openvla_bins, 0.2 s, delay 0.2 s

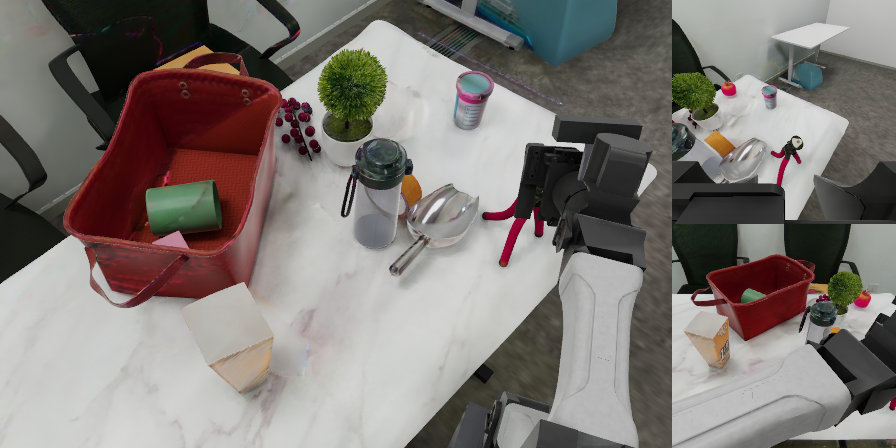R 300 -37 874, 8 -43 90, 100 7 -5, 74. Camera 912, 0 -59 -81

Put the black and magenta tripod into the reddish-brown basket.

133 128 129 128 130 130 255
